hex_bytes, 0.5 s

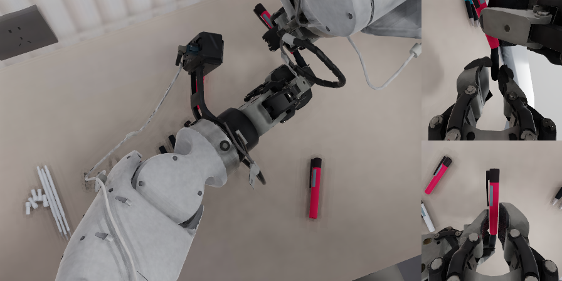R 91 652 356, -20 94 28, 81 0 58, 11. L 117 667 301, 72 20 66, 37 -92 -13, 8. Camera 745, 0 95 31, 100 0 0

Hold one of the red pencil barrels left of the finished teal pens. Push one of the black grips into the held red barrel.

8008018008007FF801FFF86986680580B7ED471FFF
